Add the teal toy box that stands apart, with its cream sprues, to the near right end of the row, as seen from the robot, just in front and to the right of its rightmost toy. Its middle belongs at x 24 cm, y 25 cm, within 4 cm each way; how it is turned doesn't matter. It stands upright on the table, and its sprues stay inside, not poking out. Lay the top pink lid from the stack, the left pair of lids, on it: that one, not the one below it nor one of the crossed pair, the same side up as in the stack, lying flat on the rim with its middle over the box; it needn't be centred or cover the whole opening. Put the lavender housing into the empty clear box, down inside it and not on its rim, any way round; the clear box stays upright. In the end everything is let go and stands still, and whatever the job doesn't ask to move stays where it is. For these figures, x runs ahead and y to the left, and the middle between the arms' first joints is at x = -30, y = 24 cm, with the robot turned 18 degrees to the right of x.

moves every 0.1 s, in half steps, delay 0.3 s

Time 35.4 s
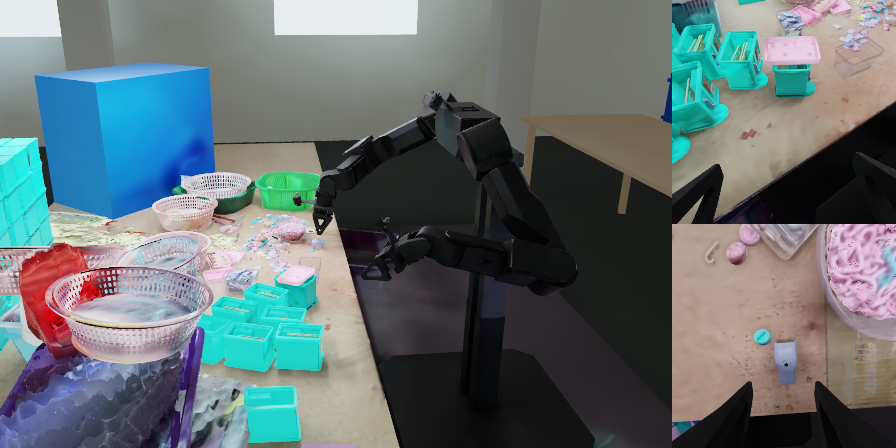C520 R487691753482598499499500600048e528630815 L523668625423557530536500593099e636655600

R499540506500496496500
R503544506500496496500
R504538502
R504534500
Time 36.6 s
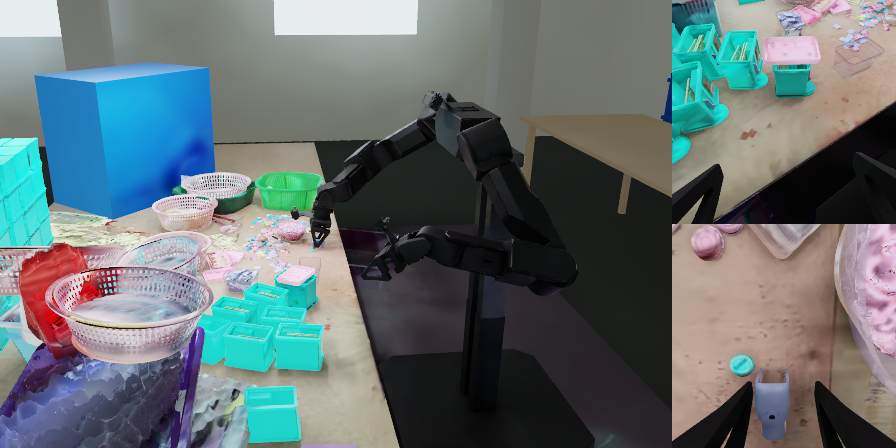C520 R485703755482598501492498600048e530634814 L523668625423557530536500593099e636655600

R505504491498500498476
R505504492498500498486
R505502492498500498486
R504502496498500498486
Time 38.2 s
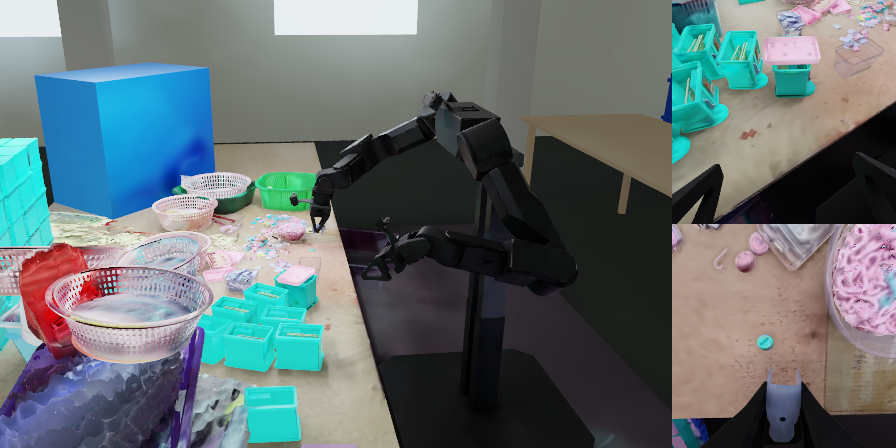C520 R485690752484599498493501600023e527628815 L523668625423557530536500593099e636655600

R497486506
R497488506
R497490506
R500496504
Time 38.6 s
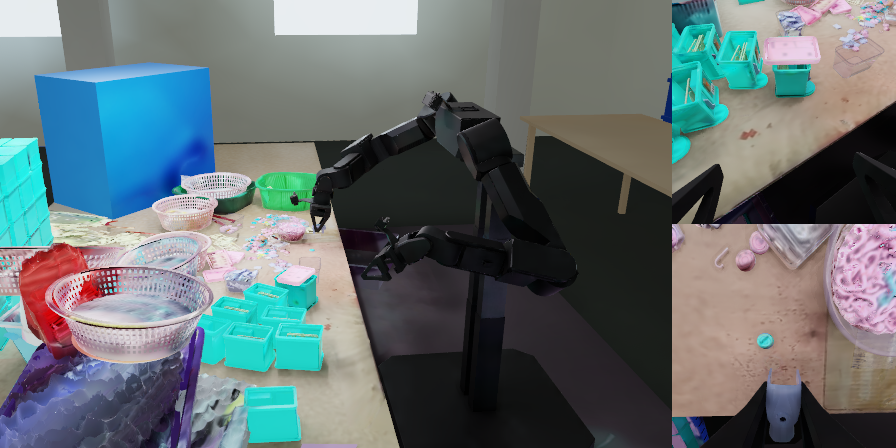C520 R485689752484599498493501600023e527628815 L523668625423557530536500593099e636655600

hold
hold
hold
R499498492500496500490
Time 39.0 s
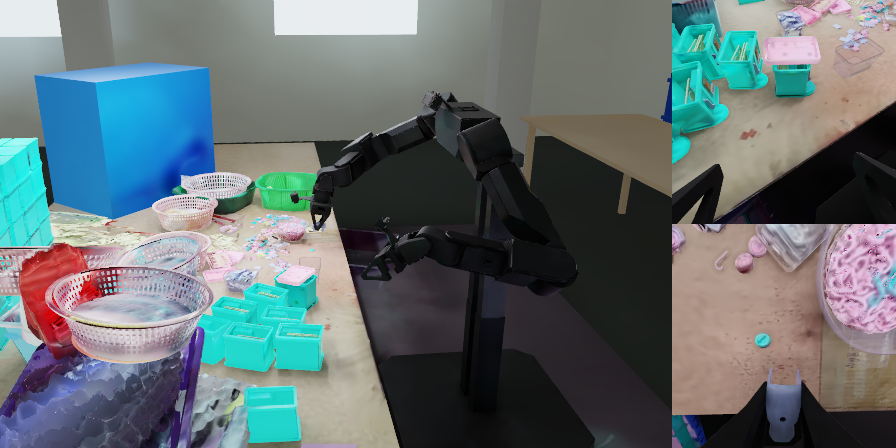C520 R485688753483598499492500600023e527627816 L523668625423557530536500593099e636655600

R498498486500490500490
R498496466498478502490
R497496451498470502490
R497494439498466502490
R494492427496462502490
R494494429496460502490
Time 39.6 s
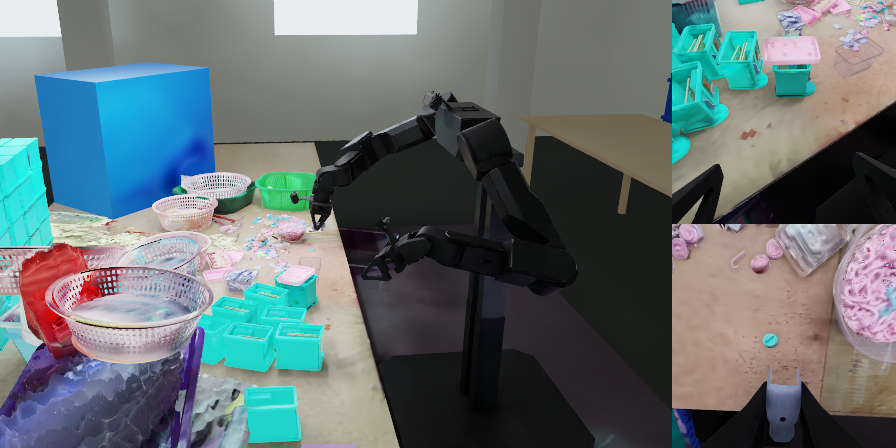C520 R485687750482598497482500598022e526626815 L523668625423557530536500593099e636655600

R491498437498464502490e468484466
R489500440500466502490e468484464
R491498437498464500490
R491500435498464500490
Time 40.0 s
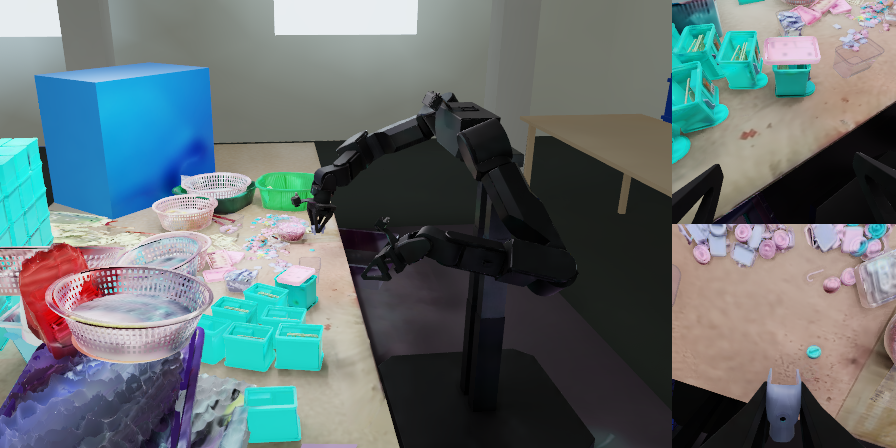C520 R485685737482598489453502588022e522624811 L523668625423557530536500593099e636655600

R489500438498466500490
R487498436498466502490
R487500436498466502490
R489504434498464502490
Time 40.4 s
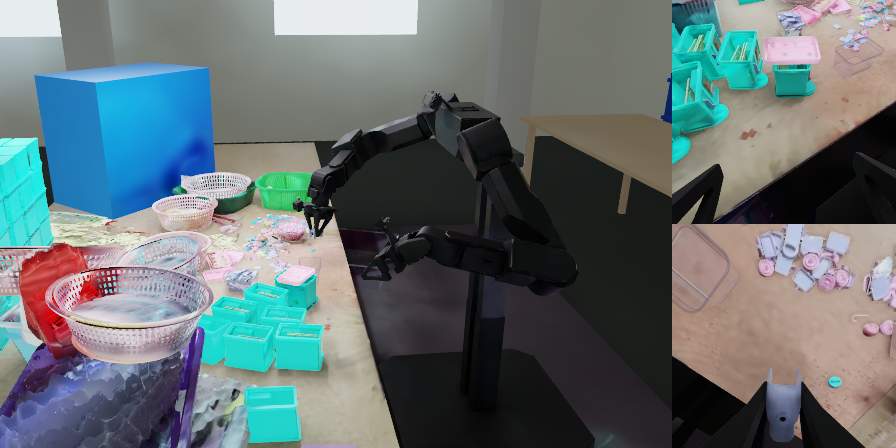C520 R485684724485597483429502571022e516621804 L523668625423557530536500593099e636655600

R487506436498466502490
R485508436498466500490
R485510436498466500490
R483510440498470502490
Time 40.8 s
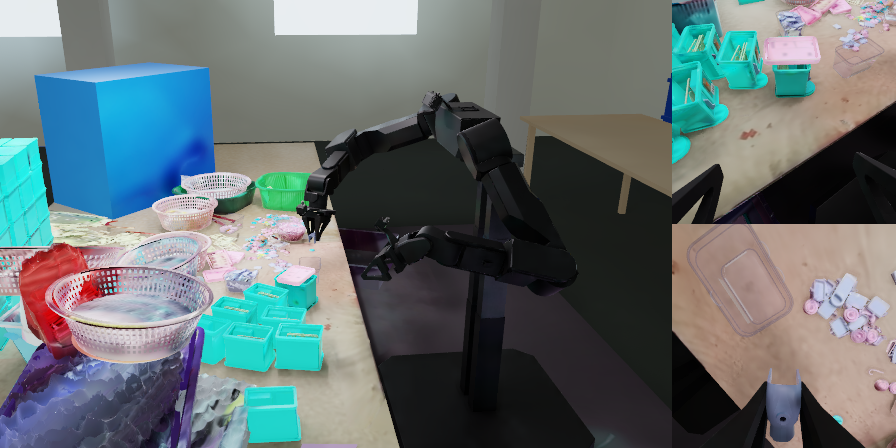C520 R484683711489597477412501547022e511620796 L523668625423557530536500593099e636655600

R486510450500474502490
R486510462500482500490
R485508468500486500490
R487506472500488502490
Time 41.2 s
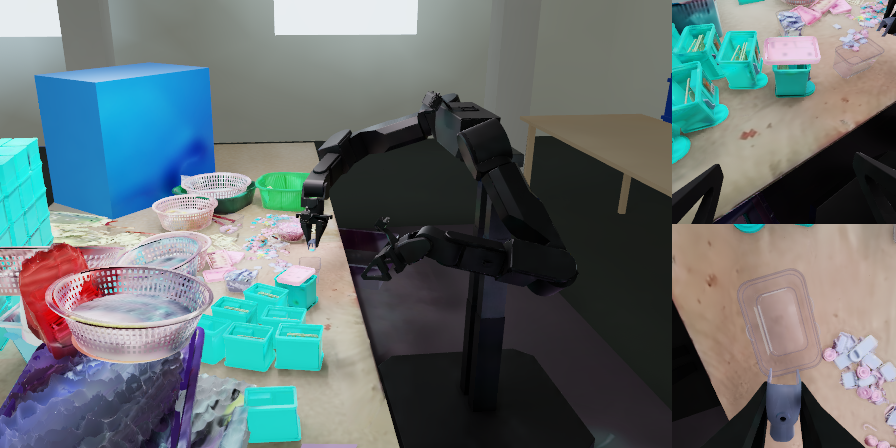C520 R484684699495596473402501521022e506618786 L523668625423557530536500593099e636655600

R487506472500490502490
R491504477500492500490
R490504479500494500490
R492504485
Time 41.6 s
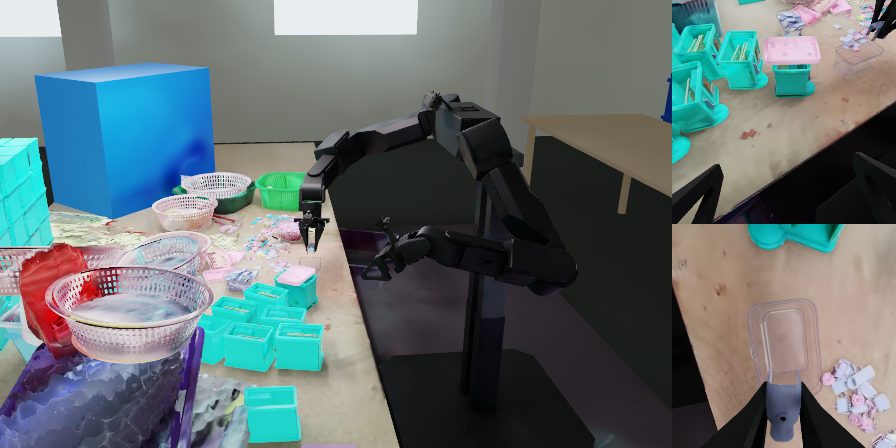C520 R483685694498596472400501509022e504617780 L523668625423557530536500593099e636655600

R492504483500496500490
R492504481500492500490
R490504481500494502490
R491502487
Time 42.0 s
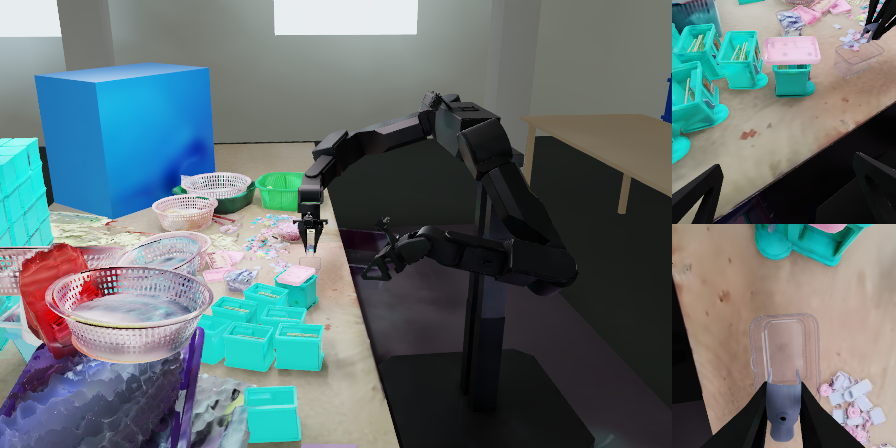C520 R483685691500596472400501503022e503616777 L523668625423557530536500593099e636655600

R495504493
R494504495
R494502495
R494502495
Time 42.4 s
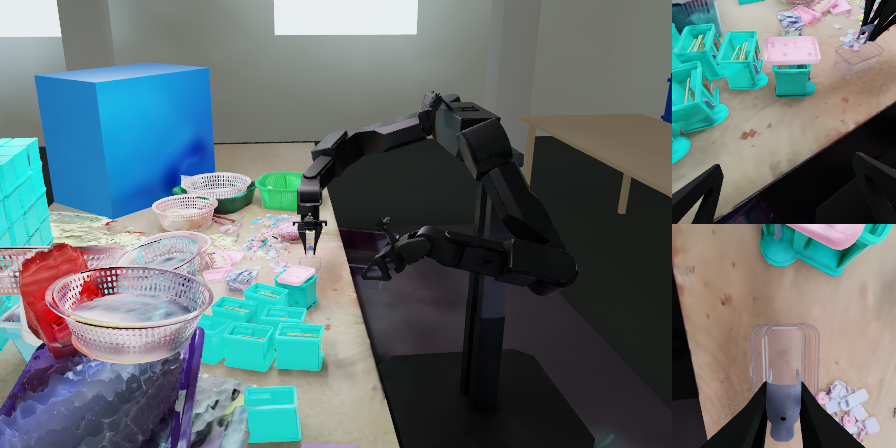C520 R483685689500596471400500499022e503616774 L523668625423557530536500593099e636655600

R494502495
R497502494
R499500494
hold
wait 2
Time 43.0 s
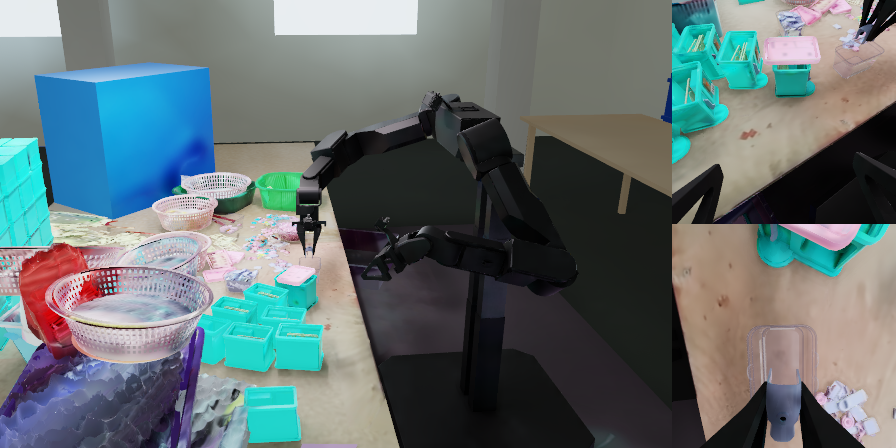C520 R482685689500596472400500500022e503616774 L523668625423557530536500593099e636655600

R500506498
R502510496
R502526496
R504540496
R506550499
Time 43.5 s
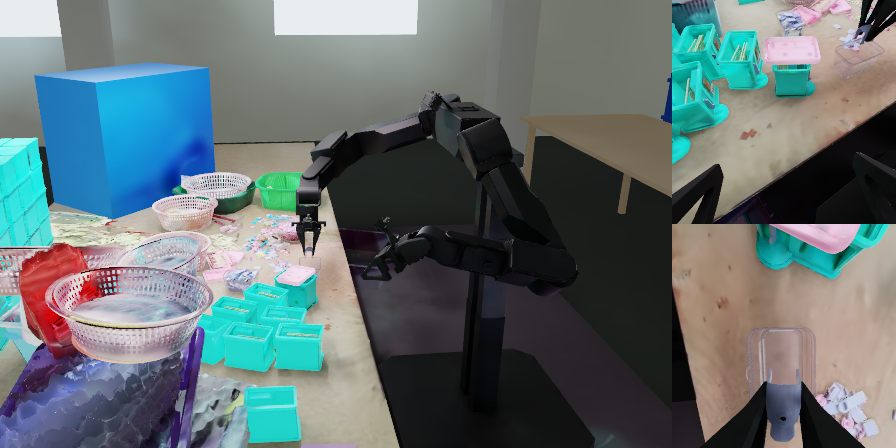C520 R482685688500596471400500500022e503616773 L523668625423557530536500593099e636655600

R512552501
R508544501
R506528503
R506524503
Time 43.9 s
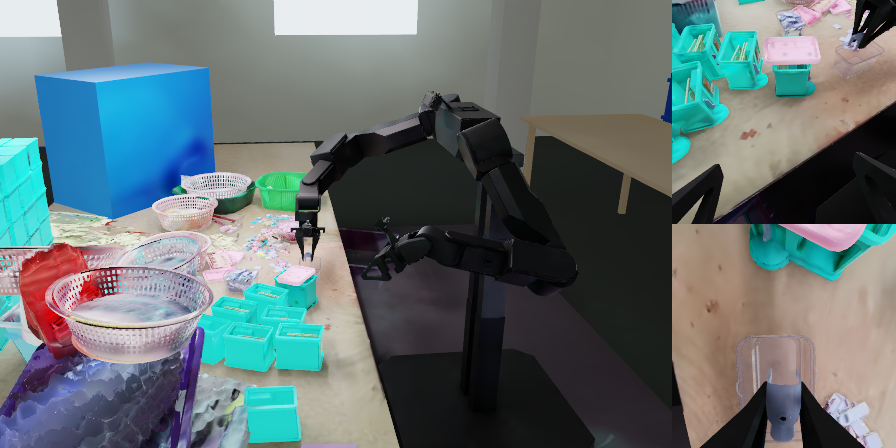C520 R481691687499596471400499499022e503618771 L523668625423557530536500593099e636655600

R506526503
R508528503
R510528501
R508524501
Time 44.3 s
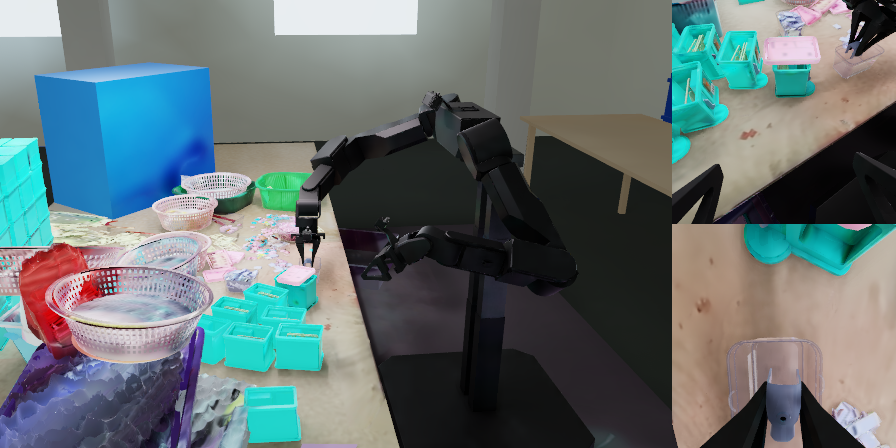C520 R481695687499596471400499500022e503620770 L523668625423557530536500593099e636655600

R508524501
R508524501
R508520503
R508514503
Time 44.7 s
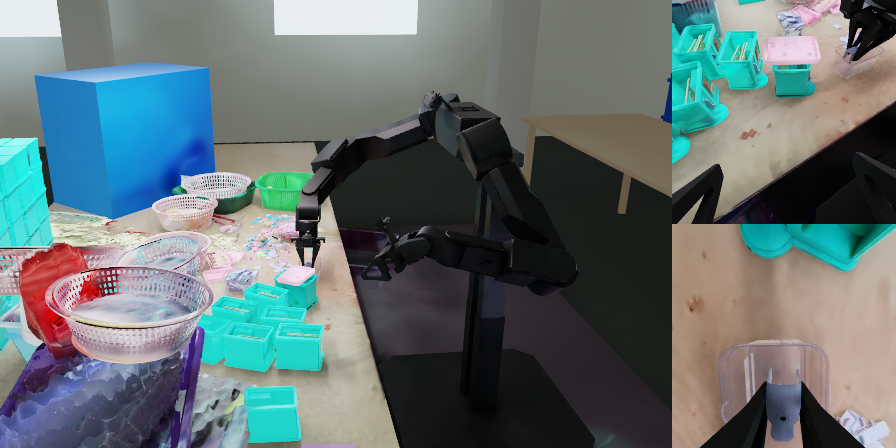C520 R481698687499596471400499500022e504622769 L523668625423557530536500593099e636655600

R508510501
R508510501
R508510501
R506508501
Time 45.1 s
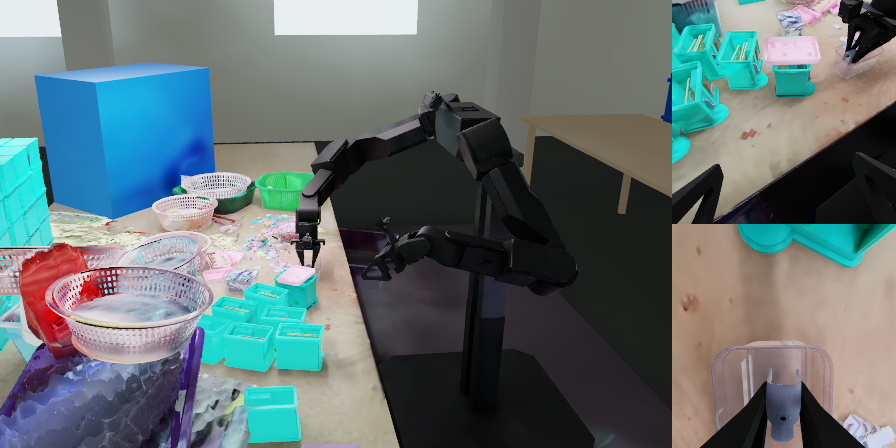C520 R481700687499596471400499500022e504623769 L523668625423557530536500593099e636655600

R504504500
hold
hold
R502500500500500500514
R502500500500500500509
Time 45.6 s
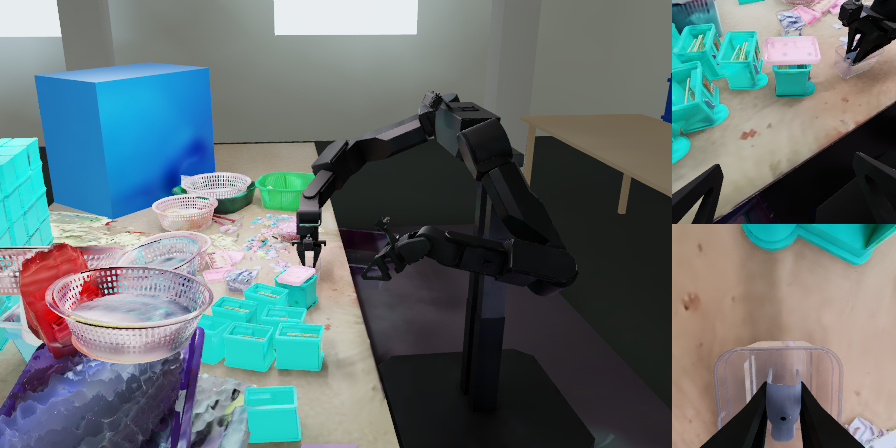C520 R482700687500596471400500500022e504623769 L523668625423557530536500593099e636655600

R502500500500500500506
hold
hold
hold
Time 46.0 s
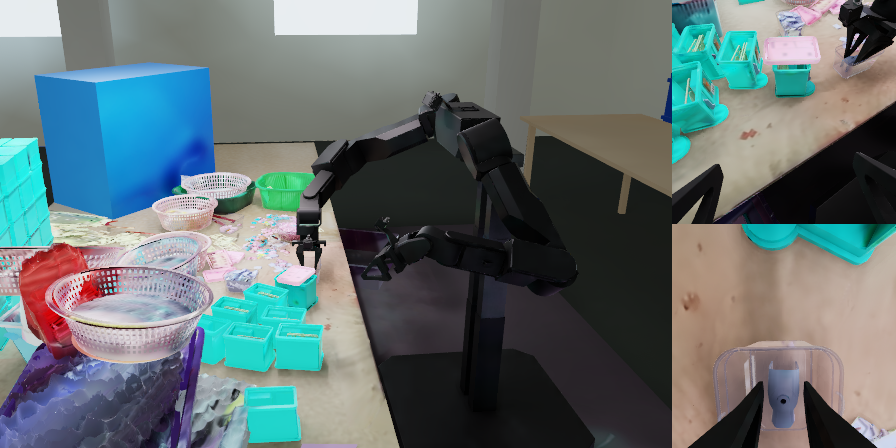C520 R482701687500596471400500500031e504623769 L523668625423557530536500593099e636655600

R498488502
R493474505
R489440509
R489408505
R478382520494500503500
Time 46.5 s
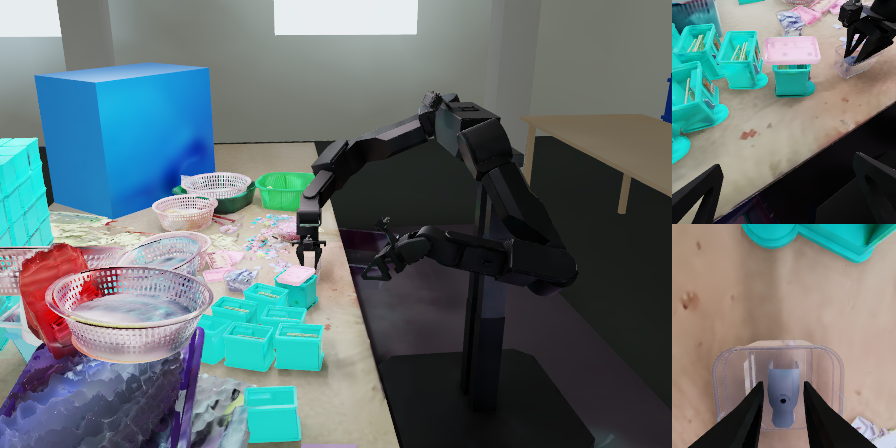C520 R482701688500596472400500500031e504623769 L523668625423557530536500593099e636655600

R477374530494500503500
R485388543
R491400543e509464563
R498426532494500499540e511480549
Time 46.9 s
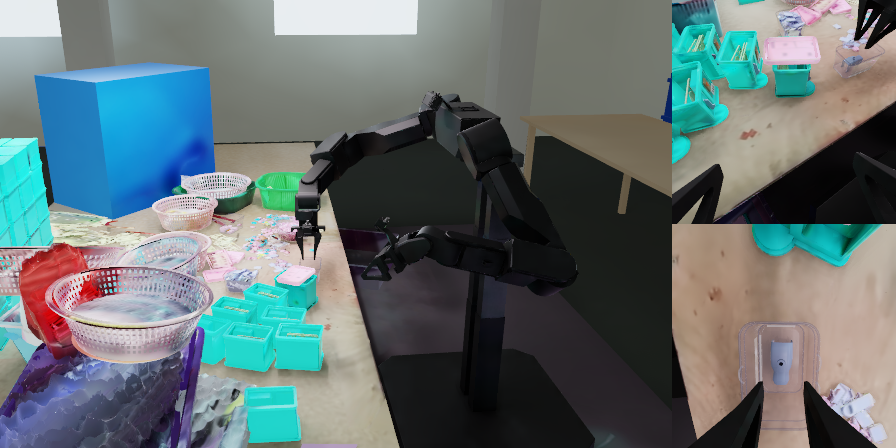C520 R481687691501596474400501499031e503616774 L523668625423557530536500593099e636655600

R498444514492500499540
R501468506496498502525
R498472500496500502506
R496478500
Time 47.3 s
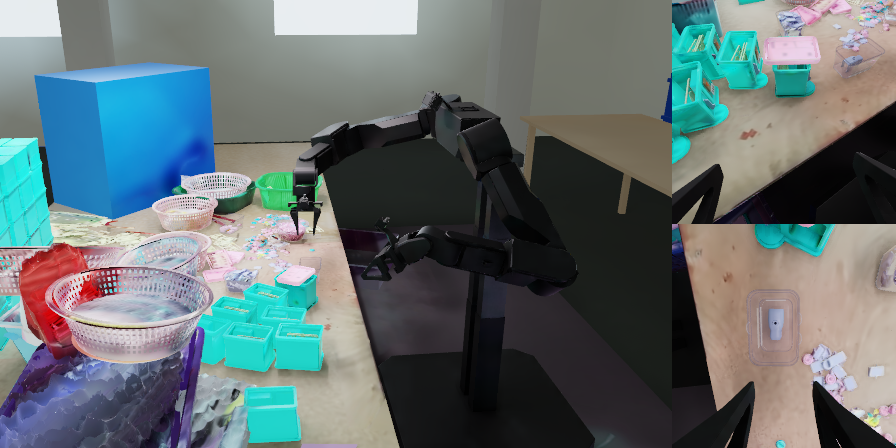C520 R479673699501596473400501500054e504610784 L523668625423557530536500593099e636655600

R496480500
R496480500
R496480500
R494484499
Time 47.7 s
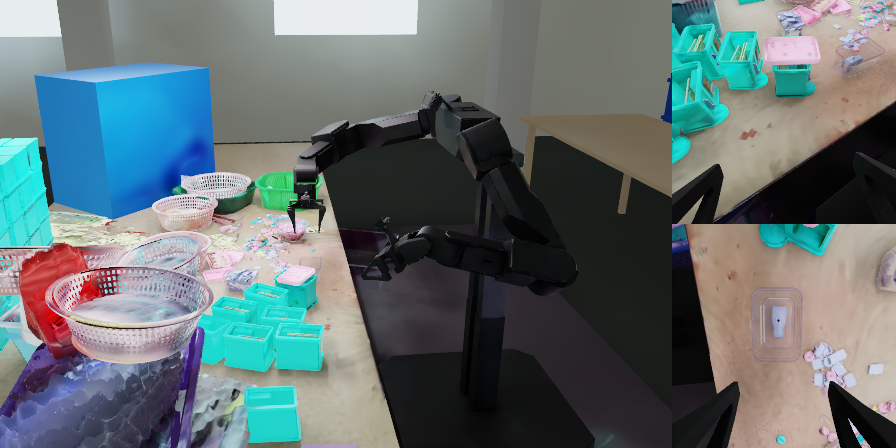C520 R480672699501596473400501499069e504609785 L523668625423557530536500593099e636655600

R498490500
hold
hold
hold
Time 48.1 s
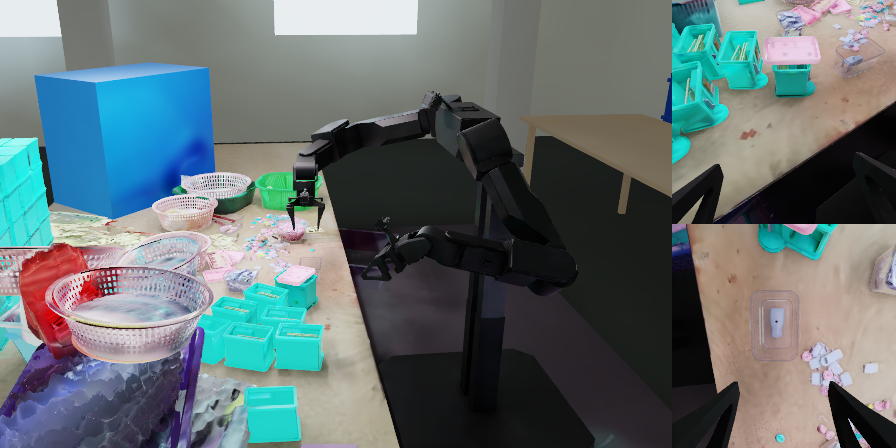C520 R479669699500596472400500499069e504608785 L523668625423557530536500593099e636655600

hold
hold
hold
hold
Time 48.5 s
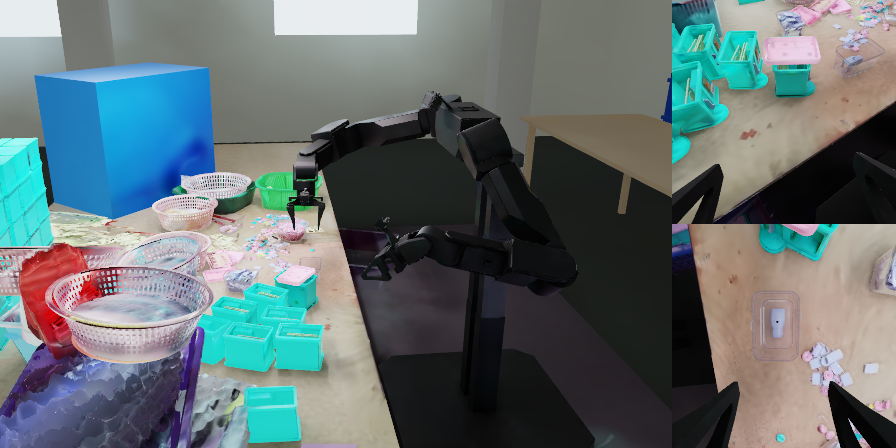C520 R479669699501596472400500499069e504608785 L523668625423557530536500593099e636655600

hold
hold
hold
hold
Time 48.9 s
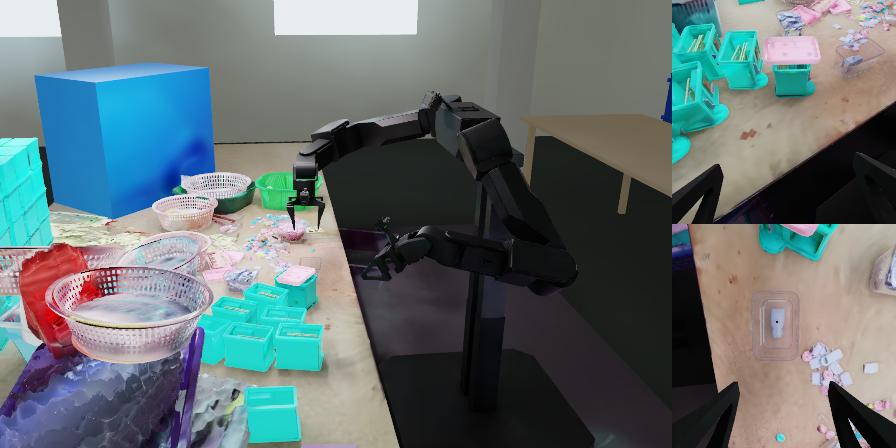C520 R479669699501596472400500499069e504608785 L523668625423557530536500593099e636655600

hold
hold
hold
hold
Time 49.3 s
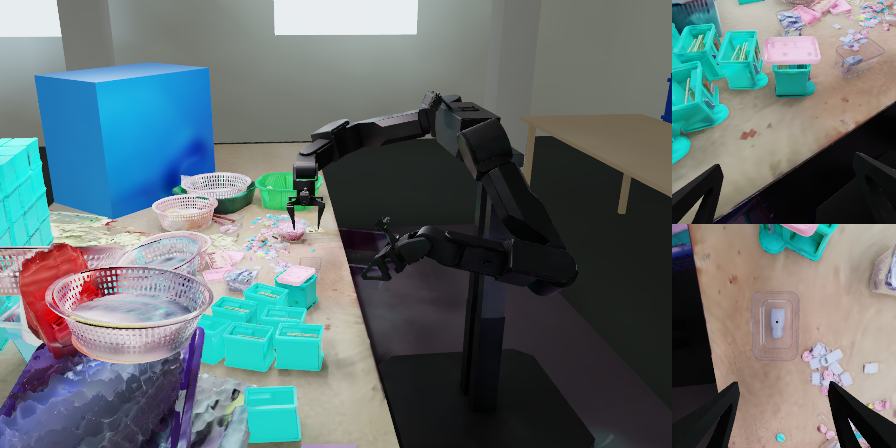C520 R479669699501596472400500499069e504608785 L523668625423557530536500593099e636655600

done
